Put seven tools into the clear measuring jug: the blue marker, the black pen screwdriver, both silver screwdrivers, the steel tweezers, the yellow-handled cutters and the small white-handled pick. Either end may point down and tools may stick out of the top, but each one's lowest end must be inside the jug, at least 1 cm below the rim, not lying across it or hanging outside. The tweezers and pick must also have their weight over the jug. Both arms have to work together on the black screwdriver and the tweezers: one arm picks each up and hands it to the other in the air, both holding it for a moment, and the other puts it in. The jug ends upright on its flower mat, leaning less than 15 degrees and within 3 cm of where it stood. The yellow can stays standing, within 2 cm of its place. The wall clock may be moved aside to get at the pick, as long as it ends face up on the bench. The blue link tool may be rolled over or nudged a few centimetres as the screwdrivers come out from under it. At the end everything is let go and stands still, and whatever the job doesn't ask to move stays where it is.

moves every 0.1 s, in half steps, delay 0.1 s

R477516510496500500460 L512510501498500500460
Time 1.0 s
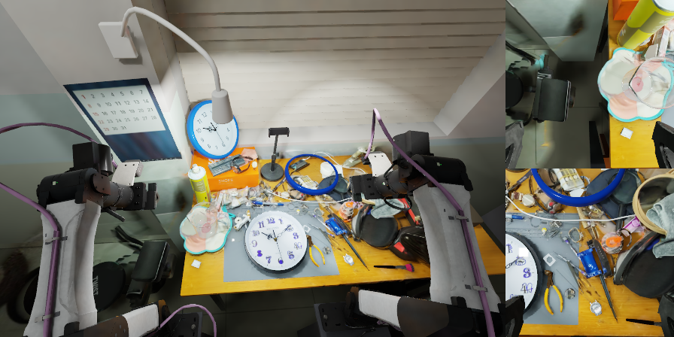C549 R579633339498590544600498508090 L420635331501589545600496505090

R453532518492500499460 L526518504494498501460
R436548526488500499460 L534526503492498501460
R436556528486504499466 L539526505494496499466
R442556531488508499476 L533528507494492499476
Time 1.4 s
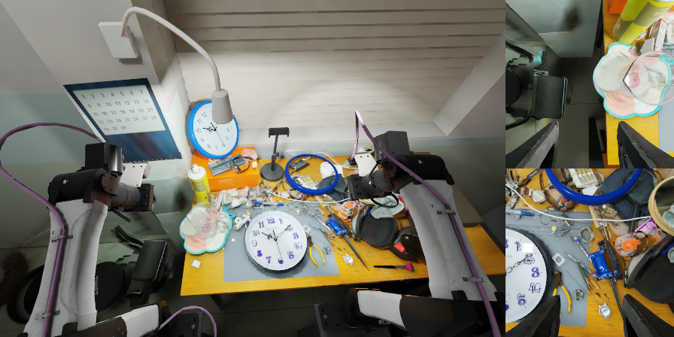C549 R568640343496592538599499512021 L426639331502591541600496503021

R442552531490508497492 L533526507494492501493
R440550531490508497500 L533524509496492500500
R440550531490508497500 L533528511494492501500
R442552529488510497500 L531530511494490501500
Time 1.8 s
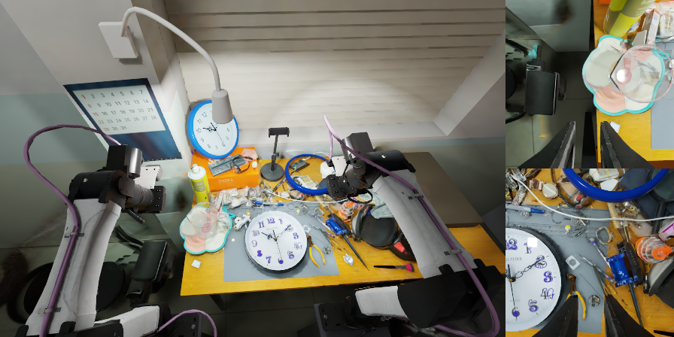C549 R558647347497594533599499513017 L432642331502592538600496504017

R440552529488508497500 L533530511494490501500
R438550529490508497500 L533530509494490501500
R438544531492508499500 L533528509494490501500
R437538534494506499500 L533530509494490501500
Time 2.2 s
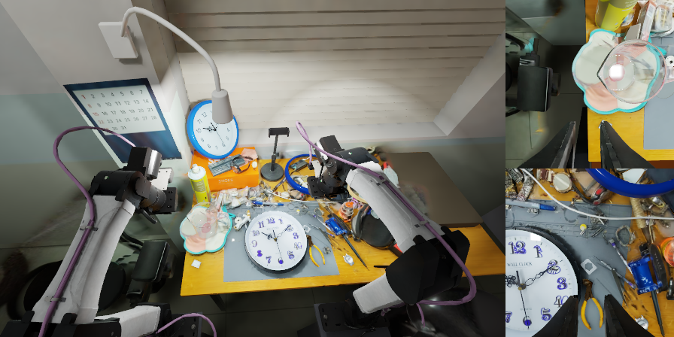C549 R547657351499597524599498513017 L438647332501594534600497505017

R435536536494506499500 L533530509494490501500
R435536534492506499500 L533530509492492501500
R436542530490506499500 L533530509492492501500
R438546527486506497500 L535530509492492501500
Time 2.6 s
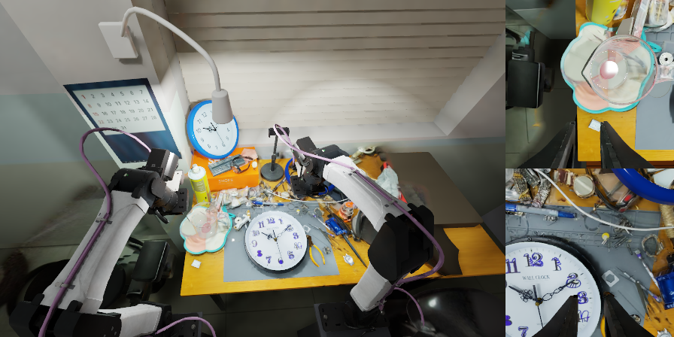C549 R536664356499598519599499512017 L444651333501595530600497506017

R440548525484504497500 L535530507494492501500
R444556521478504498500 L535532505494492501500
R453560510474502498500 L533532505492492501500
R460558501470502499500 L531528505492492501500
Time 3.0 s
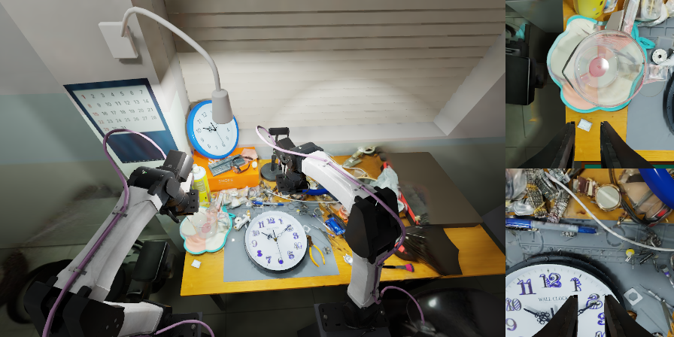C549 R527673363500599512599499512017 L451655334501596526600497507017

R471544490474502498500 L523522506494492503500
R477536486474502500500 L518518504496492502500
R482530481476500500500 L516514505498494502500
R485528483476500500500 L516514505498494502500
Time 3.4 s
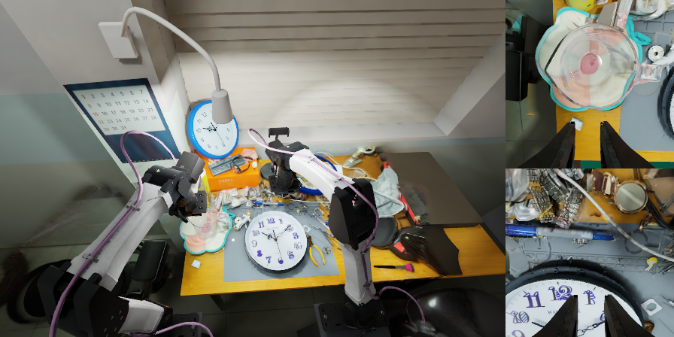C549 R522680365499600503599500511017 L454658334501597523600497509017

R488530481478500498500 L514512503
R492526481478500498500 L510512503
R494522480480500498500 L508510503498496502500
R492518481482500498500 L508512501
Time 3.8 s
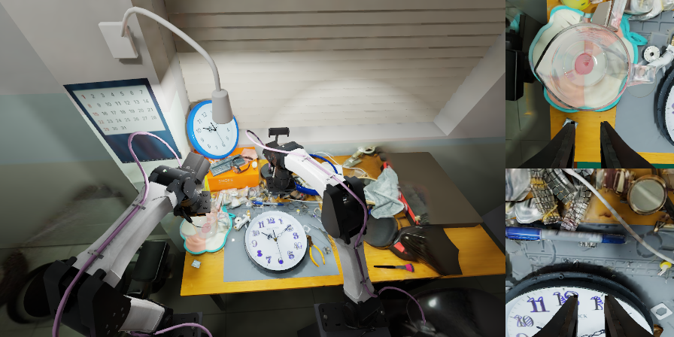C549 R520684366499600497599501511017 L457659335501597523599497510017

R494520480482500498500 L508514501496496502500
R494520480482500498500 L508512501
R496516480484500497500 L506510499
R500510478486500497500 L504506500
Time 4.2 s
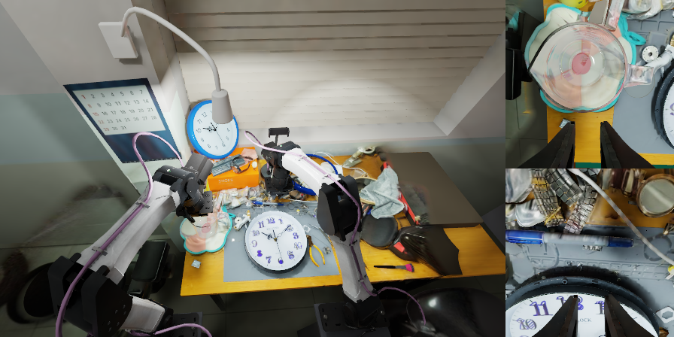C549 R519686366499600493599502511017 L458661335501598522599497511017

R502506478488500497500 L500506500
R502504480488500497500 L500506500
R502504480490500497500 L500506500
R500504480490500497500 L498506500
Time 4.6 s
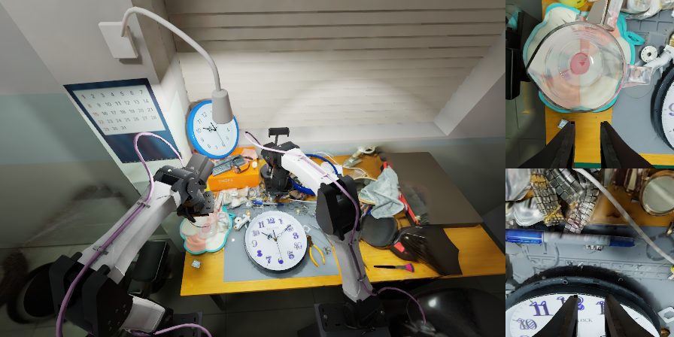C549 R519686366499600492599502511017 L458661335501598522599497511017

R502506482490500497500 L498504500
R501504486492500497500
R499502492
hold
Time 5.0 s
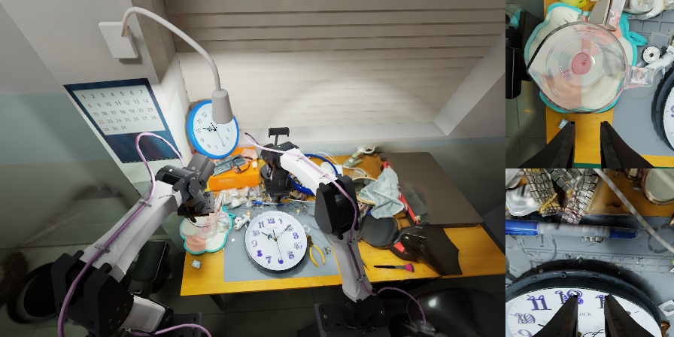C549 R519687364500599487599501511017 L458661335499598522599498512017

hold
hold
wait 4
R496528504496500498500
R492556505490500495500
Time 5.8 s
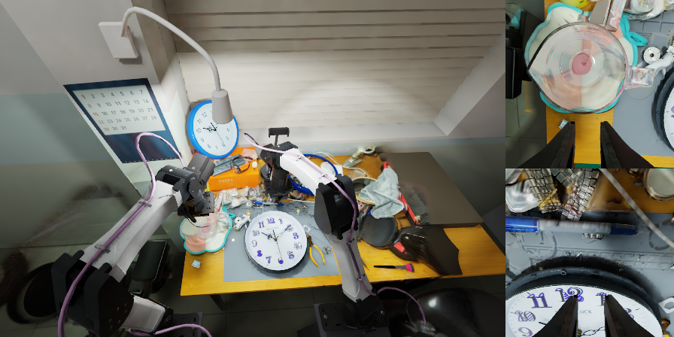C549 R519687364500599487599501511017 L458661335499598522599498512017

R494570499485500491500
R497572488481500492500
R499542468481500494500
R500512458482500496500
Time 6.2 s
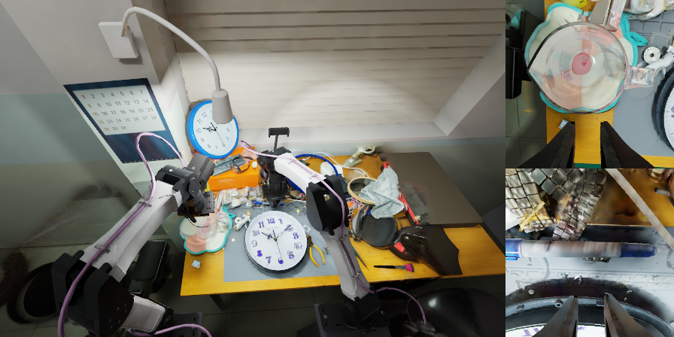C549 R518699363504598479599498511017 L458661335499598522599498512017

R500496450482500498500
R503496440480500498500
R506498435482500498500
R508494425482500498500
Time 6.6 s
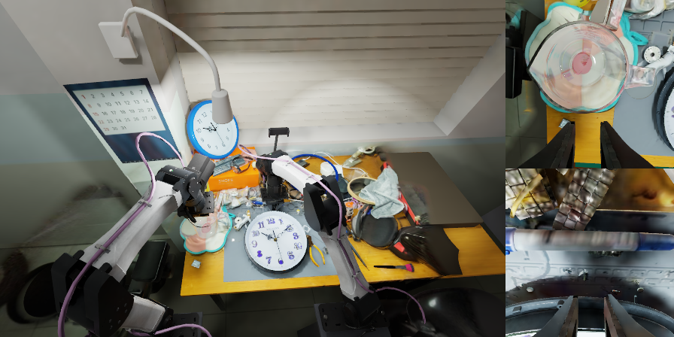C549 R518701360505597475599498511017 L458661335499598521599498512017

R505482415482500498500
R502480409482498498500
R502484407484498497500
R503484413486500499500
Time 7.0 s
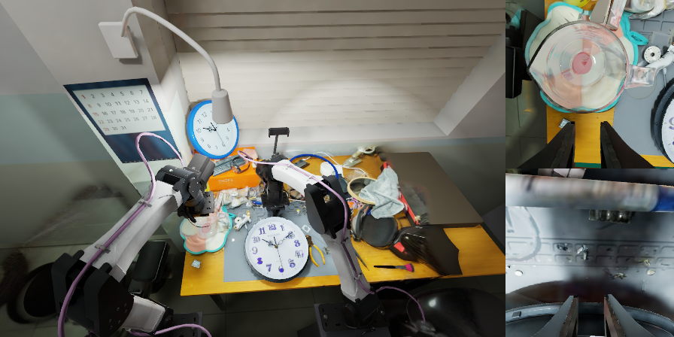C549 R517701352505596472599498511017 L458661335499598521599498512017

R505484417488500499500
R505484421490500499500
R505482439492500499500
R504482453492500499500
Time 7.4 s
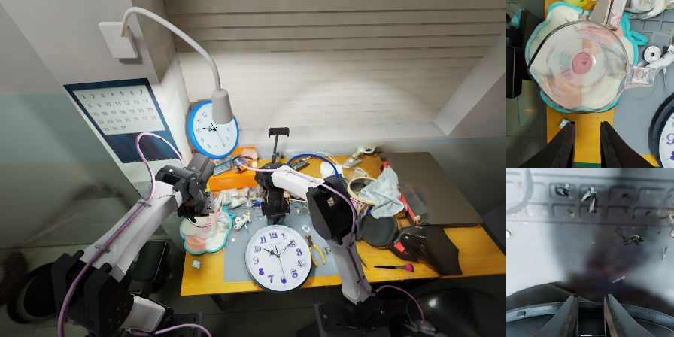C549 R517700343506595471599498511017 L458661335499598521599498512017

R505484465492500499500
R507484469492500499500
R509458483500500500500
R508430495506500501500
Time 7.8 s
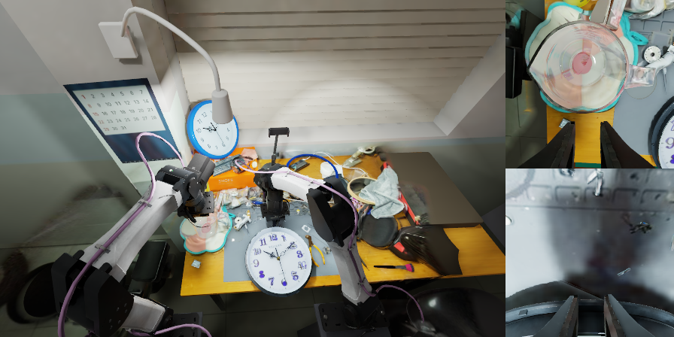C549 R517700343505595471599498511017 L458661335499598521599498512017

R508418503510500501500
R531414505520496498500
R555420507528494496500
R559438505528494496500
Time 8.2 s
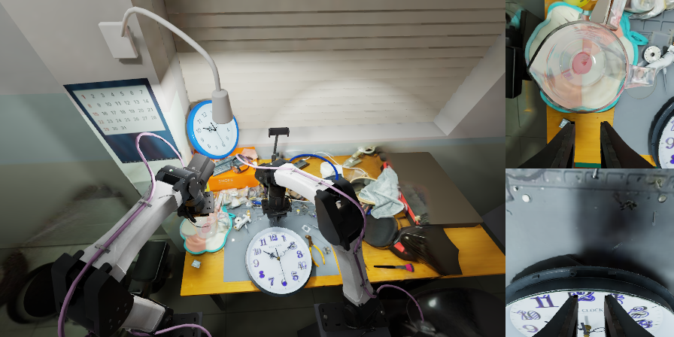C549 R519689342504597476599498512017 L458661335499598521599498512017

R572462502528490494500
R582486501527488492500
R594498496529488489500
R565494510525490492500
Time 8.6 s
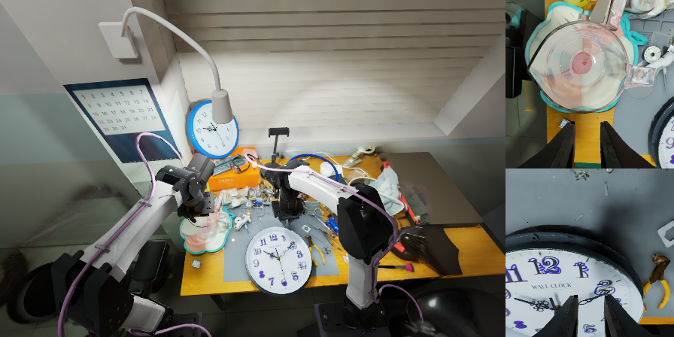C549 R531686336509598483599494515017 L458661335499598521599498512017

R562490517530488493500
R568492516532486493500
R588496500531486491500
R567488510528488494500
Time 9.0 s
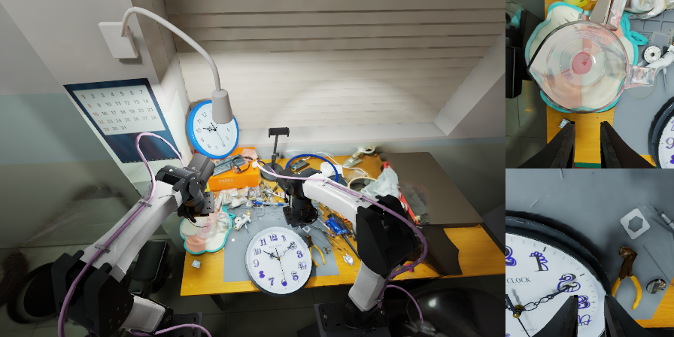C549 R541686333512599491598489518017 L458661335499598521599498512017

R563488515532488493500 L530504503498496498500
R569492514531486491500 L561506505496490496500
R588496498531484487500 L583508509496486494500
R567490510527488490500 L557506505496484496500
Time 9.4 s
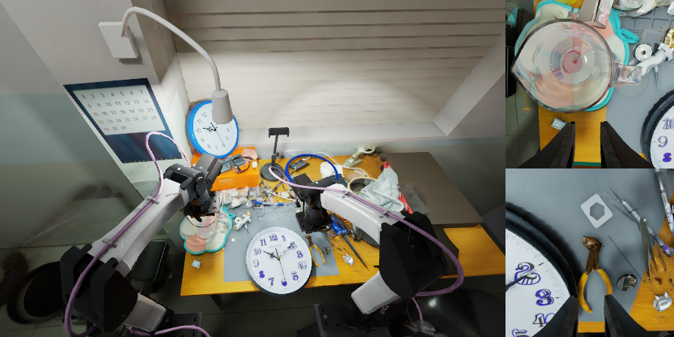C549 R552685329515599501597485521017 L466662336500598519599498511017

R565490512529486489500 L551506506496480496500
R571492512529486489500 L557504505496478496500
R588496498529486487500 L575506508496476494500
R569490508525488490500 L556508503498482496500
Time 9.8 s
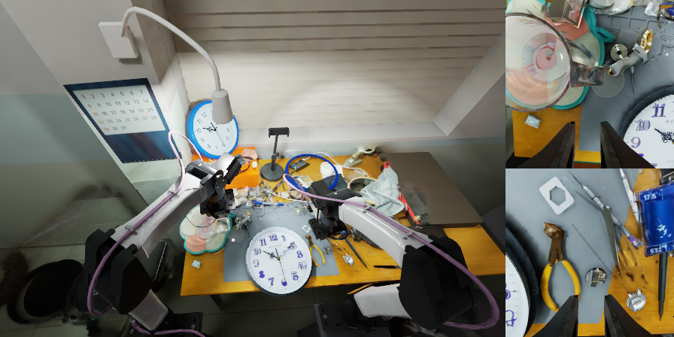C549 R563685326517598511595481523017 L477663338501598518598496518017

R565490510527486488500 L550514502496480496500
R573492508527484486500 L552520504496478496500
R588494498529484485500 L569526510496478494500
R569490506525488486500 L555522505496484496500
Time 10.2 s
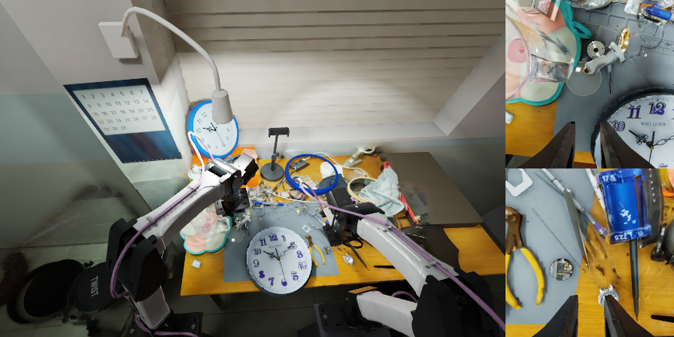C549 R573685322519596520594476525017 L487666339501599516597495525017

R565492510525484486500 L537540505496486496500
R569500508525482486500 L525556508498486496500
R588506498527484486500 L527574512500488496500
R561520507519482490500 L519596508498490498500
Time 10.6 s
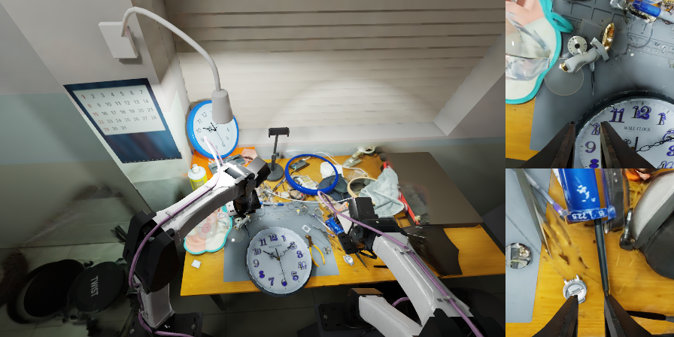C549 R585686318523593528592470524017 L493672340501599515595494530017

R530532522507480493500 L513598509500494498500
R509538529502482498500 L507588511502494496500
R509534529502488498500 L507568513504496496500
R508526527500494500500 L507556513502496496500
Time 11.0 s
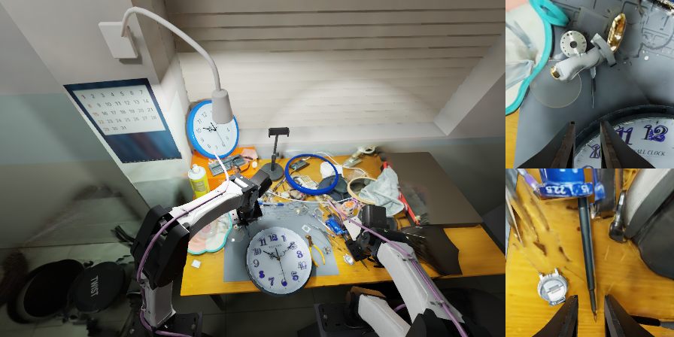C549 R588693317521594525591471531017 L493686340500599513595496531017

R510516527500496500500 L505548510498496500500
R510512525498498500500 L501546506494496503500
R510504527502498500500 L498542500492496503500
R511498531506498499500 L496534500494496503500
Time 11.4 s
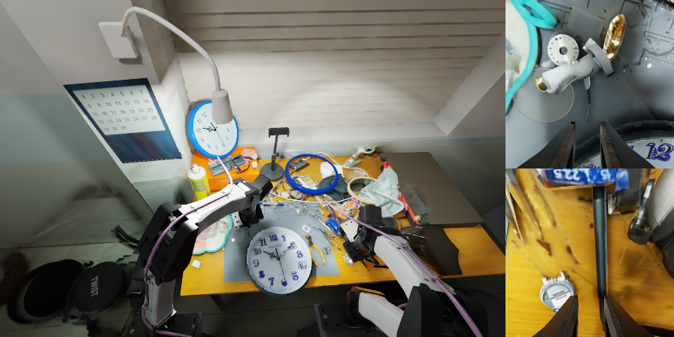C549 R588698317519597518591476535017 L494693341500599512595497531017

R513496531506500499500 L498526500
R513496529506500499500 L496526500496496502500
R511498529504500500500 L496528498494496503500
R511498529 L494530499494496503500
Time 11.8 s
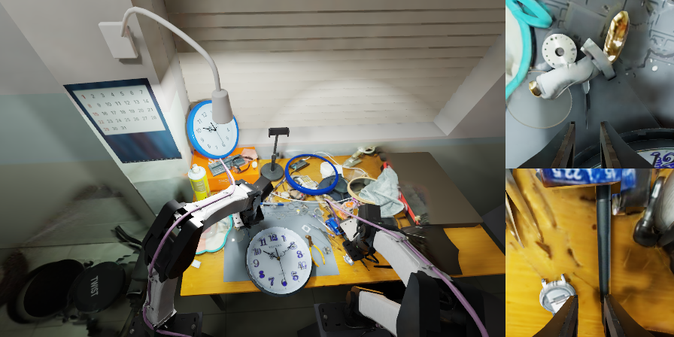C549 R588699317517597515591478535017 L495695341499599510595498531017

R510494527508498497500 L494522499
R510492527510498497500 L496512500
R510490527510500497500 L496510498
R510490527510500497500 L494510497
